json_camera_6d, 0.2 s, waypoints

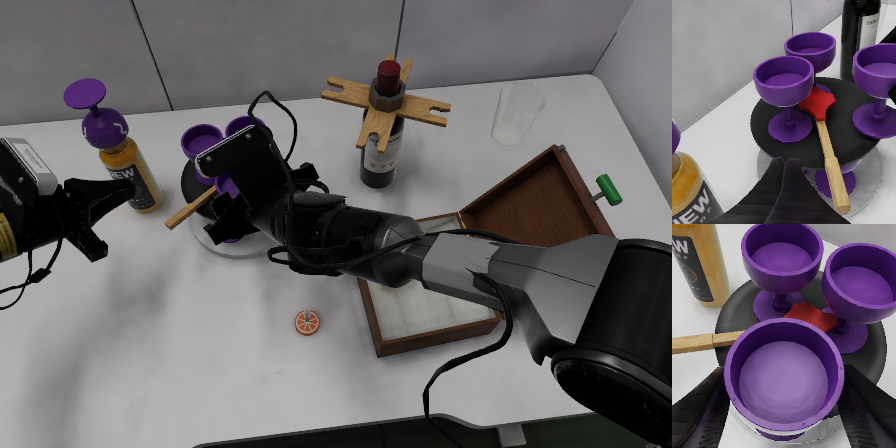R -118 -43 646, -48 -22 85, 78 -55 30, 56. L -267 -42 631, 64 -36 68, 69 67 -29, 0. Camera 694, 0 -51 -86
{"right": {"position": [-0.118, -0.043, 0.646], "rotation": [-0.399, -0.806, -0.436, 0.781, -0.548, 0.299], "gripper": 0.056}, "left": {"position": [-0.267, -0.042, 0.631], "rotation": [0.344, -0.653, -0.675, 0.686, 0.666, -0.293], "gripper": 0.000}}

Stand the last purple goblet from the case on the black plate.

{"right": {"position": [-0.123, -0.051, 0.637], "rotation": [-0.366, -0.804, -0.469, 0.783, -0.538, 0.311], "gripper": 0.045}, "left": {"position": [-0.267, -0.042, 0.632], "rotation": [0.344, -0.654, -0.674, 0.686, 0.665, -0.295], "gripper": 0.000}}
